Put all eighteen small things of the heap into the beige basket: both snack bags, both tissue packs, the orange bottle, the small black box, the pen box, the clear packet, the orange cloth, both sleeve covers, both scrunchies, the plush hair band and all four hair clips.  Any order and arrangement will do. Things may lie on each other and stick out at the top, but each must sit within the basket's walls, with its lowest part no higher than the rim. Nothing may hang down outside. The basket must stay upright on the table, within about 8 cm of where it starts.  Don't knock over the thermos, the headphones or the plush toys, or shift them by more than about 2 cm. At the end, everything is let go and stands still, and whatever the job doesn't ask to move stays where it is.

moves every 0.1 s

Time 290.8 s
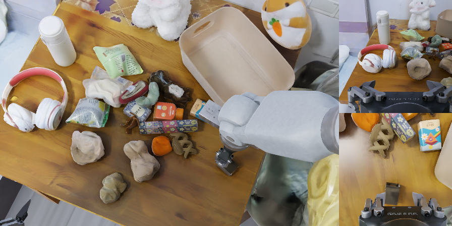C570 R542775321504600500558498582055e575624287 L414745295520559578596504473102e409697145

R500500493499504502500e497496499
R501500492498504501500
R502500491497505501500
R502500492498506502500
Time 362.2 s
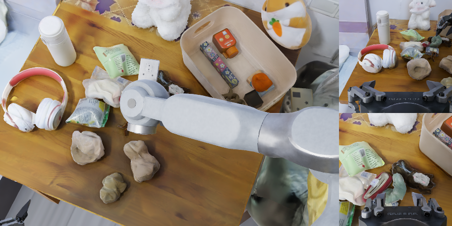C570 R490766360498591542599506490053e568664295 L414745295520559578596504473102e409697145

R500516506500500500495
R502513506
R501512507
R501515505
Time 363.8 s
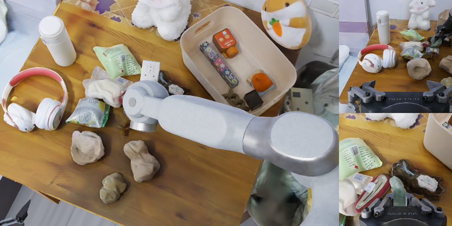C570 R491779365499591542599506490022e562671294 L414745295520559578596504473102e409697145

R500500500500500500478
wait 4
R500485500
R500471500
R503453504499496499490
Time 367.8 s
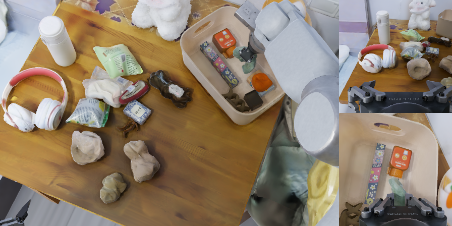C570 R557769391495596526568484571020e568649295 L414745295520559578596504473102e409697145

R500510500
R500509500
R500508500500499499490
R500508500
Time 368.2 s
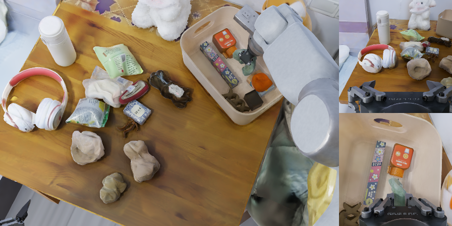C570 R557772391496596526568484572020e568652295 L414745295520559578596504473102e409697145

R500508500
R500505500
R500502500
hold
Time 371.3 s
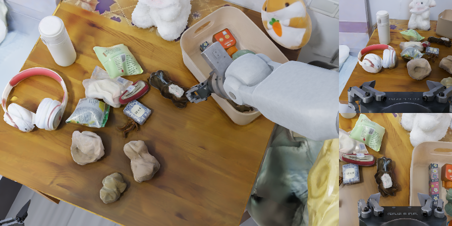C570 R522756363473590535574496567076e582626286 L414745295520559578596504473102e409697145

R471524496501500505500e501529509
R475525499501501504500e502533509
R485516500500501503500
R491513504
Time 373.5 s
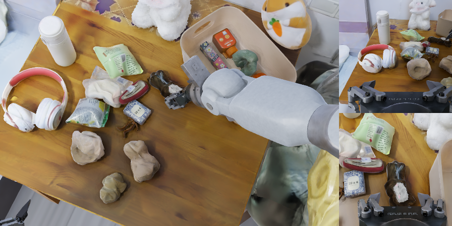C570 R508775366467587536574500568076e580650292 L414745295520559578596504473102e409697145

R486516505497495501500
R488513504498496500500
R493512506
R495513506
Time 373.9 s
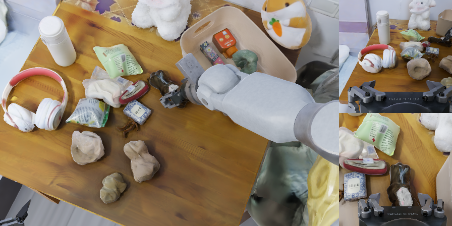C570 R505779368465588533571502570076e576654293 L414745295520559578596504473102e409697145

R494515505
R495512505
R496509504
R496508503
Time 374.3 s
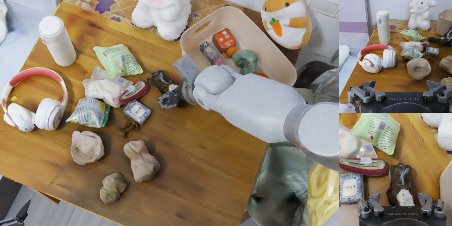C570 R503784370465588533571502570076e573658294 L414745295520559578596504473102e409697145

R496507503e498510500
R496507503e498510500
R496507502
R497505502
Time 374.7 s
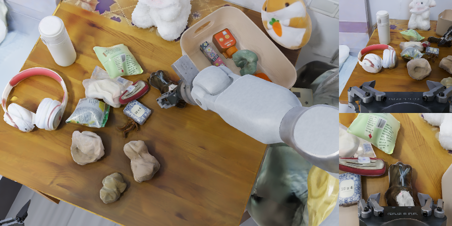C570 R502787371465588533571502570076e572662294 L414745295520559578596504473102e409697145

R496502501500500501460
R497500500500500501460
R498500500500500500460
R499500500500500500460
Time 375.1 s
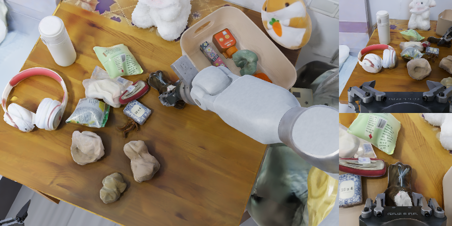C570 R502787371465588533571502570053e571662294 L414745295520559578596504473102e409697145

R499500500500500500460
R498500500500500500460
hold
hold
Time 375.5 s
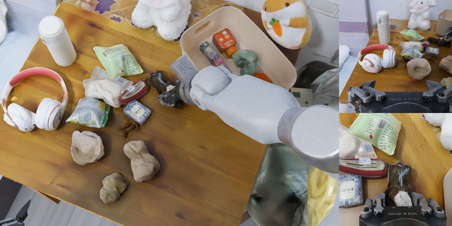C570 R501787371465588533571502570053e571662294 L414745295520559578596504473102e409697145

hold
hold
R499486499
R497472497
R496454498499500502490
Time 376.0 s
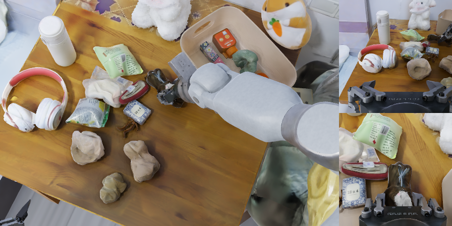C570 R501782370465588533571502570053e572659294 L414745295520559578596504473102e409697145

R497446498498501504490
R505443502498502507490
R512444504497503508490
R528455512495504508490
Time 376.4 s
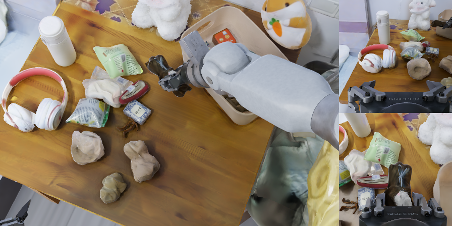C570 R503759370458586529572513568053e581646291 L414745295520559578596504473102e409697145

R536462519495503509490
R543480523496504507490
R543493523497504505490e506498497
R538501518497503505490e500502500
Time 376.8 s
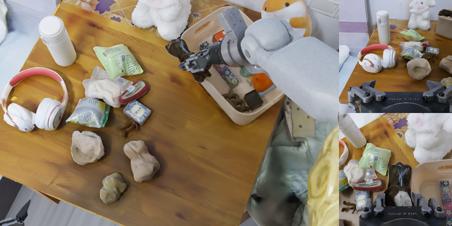C570 R514751376450583525573525564053e587643288 L414745295520559578596504473102e409697145

R536509518497503504490
R533516518497503505490
R532522515496503504490
R524528512497502504490
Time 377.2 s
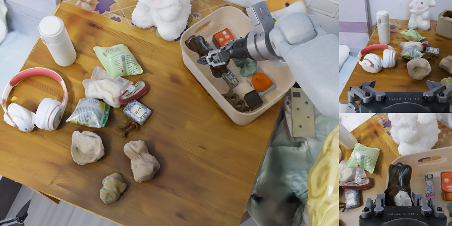C570 R528757383444579522572534560053e585653290 L414745295520559578596504473102e409697145

R517533510498502504490
R513536505497502503490e481535506
R510523503e484522504
R507518504
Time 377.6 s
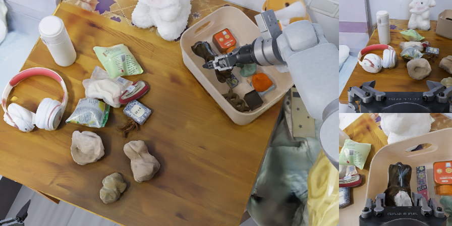C570 R532768384441578521572539558053e580664291 L414745295520559578596504473102e409697145

R503516503
R501519499
R501515499499500501490
R502511501
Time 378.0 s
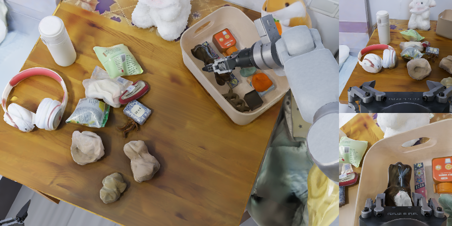C570 R532774385440577521571540557053e577670291 L414745295520559578596504473102e409697145

R503510501
R502509501
R501508500
R501508500e493506501
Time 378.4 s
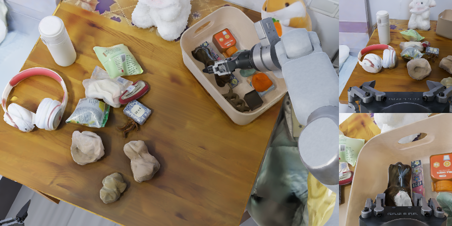C570 R532777385440577521572540557053e575675291 L414745295520559578596504473102e409697145

R501508499
R502508498
R502506498
R503504498
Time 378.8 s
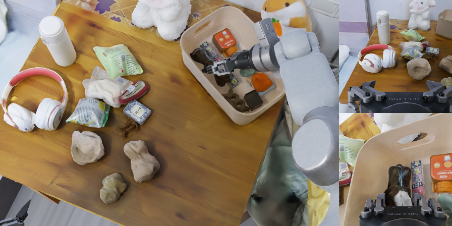C570 R531778386440577521571540558053e573676291 L414745295520559578596504473102e409697145

R503504498
R503504498
R503503498
R503503498
R503503498
R503503498500500499516
R503503498500500499516
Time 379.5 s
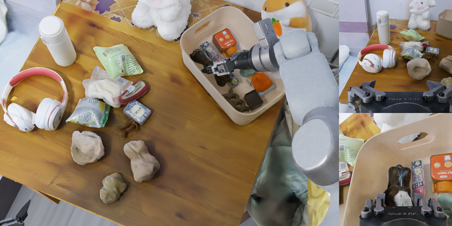C570 R531778385440577521571540558053e573676291 L414745295520559578596504473102e409697145

R503503498499500499515
R501499500500500500506
R500498501
R498498500
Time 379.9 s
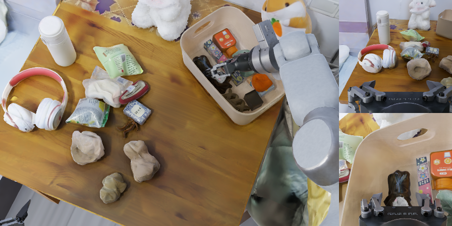C570 R532780384441578521572539558068e573676291 L414745295520559578596504473102e409697145

R500498501
hold
R509487497
R518476493
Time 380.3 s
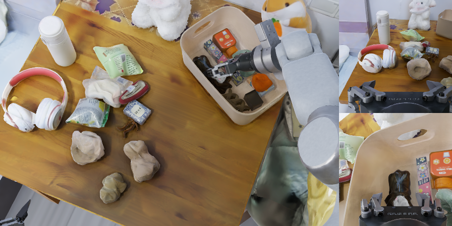C570 R533778384441578520572539558068e575674291 L414745295520559578596504473102e409697145

R528461489497505500500
R530456484493508499500
R514454474490510498500
R498456467490512498500e522432485
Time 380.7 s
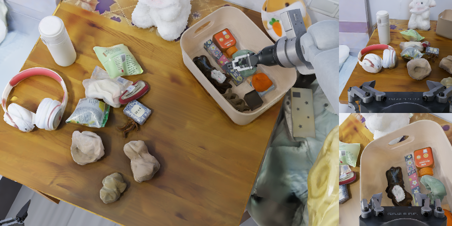C570 R544759378446581522580542542068e590650287 L414745295520559578596504473102e409697145

R477469464491509499500e509444488
R473485466492508498500
R470492469492508498500
R479494479495504499500e492478498
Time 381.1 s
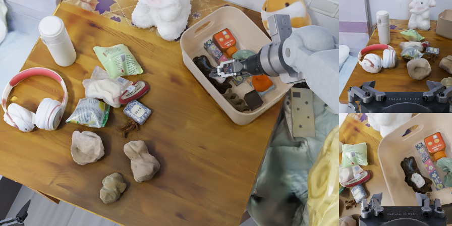C570 R536753368450584520586544527068e592635284 L414745295520559578596504473102e409697145

R476495483496505499493e488481500
R474500481495508497493
R465499476494508498495
R475499483496505499500
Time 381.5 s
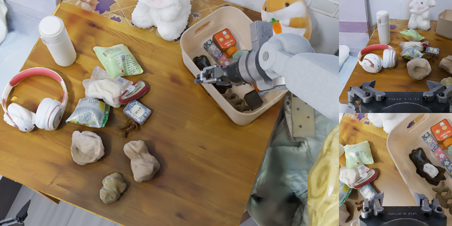C570 R524751361454587520589544514062e588629284 L414745295520559578596504473102e409697145

R476500484497505499500e504502499
R472501484496509498500e509509499
R461500478495510500500
R472501484496506501500
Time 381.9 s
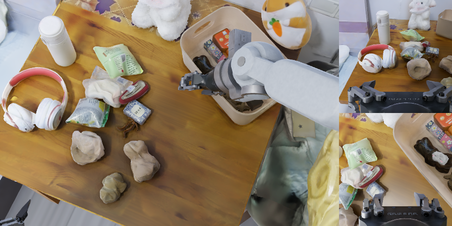C570 R514751356460589521591541501062e592634284 L414745295520559578596504473102e409697145

R473502484496506502493e524546498
R471503485496509499493e520558499
R460502479495510501494
R469501484496506502500
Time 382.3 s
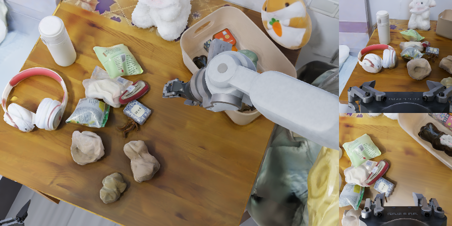C570 R504752350463591521591540487055e597653284 L414745295520559578596504473102e409697145

R473504486496506500500e494534504
R470507486496509498500e486538507
R459509480495509499500
R471506485496505500500
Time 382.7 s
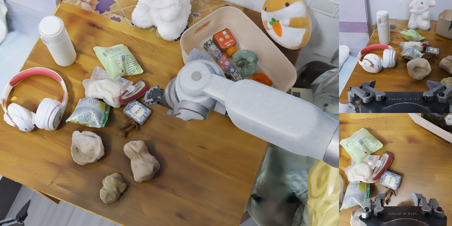C570 R495755346468593520590536474055e593664286 L414745295520559578596504473102e409697145

R474510488497505500500
R475516491496508498500
R467519485495507498500
R476512490497505499500
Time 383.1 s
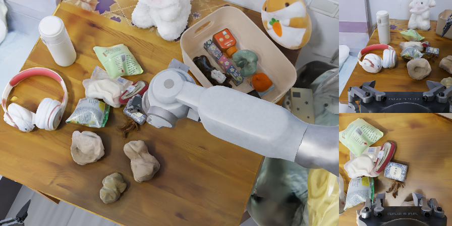C570 R483760342472594518587533463055e583672289 L414745295520559578596504473102e409697145

R486514496498503499500
R492517500498502499500e486517501
R493518500497501499500e487518500
R493515499
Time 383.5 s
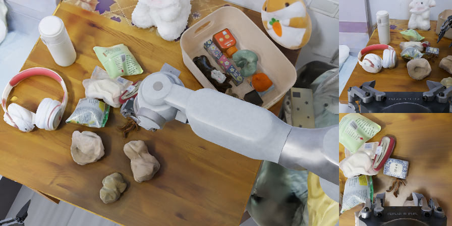C570 R480766342473595516586531460055e578677290 L414745295520559578596504473102e409697145

R494511500499501499500
R495509499
R495508498499501499500
R496508499
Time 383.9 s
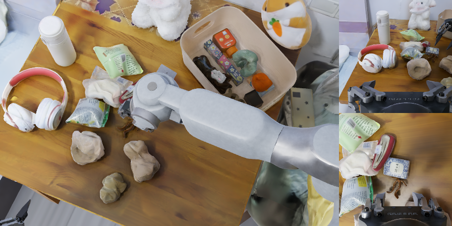C570 R478769342475596515586529458055e575678290 L414745295520559578596504473102e409697145

R496508499499501499500
R497508499
R497506499
R499503499
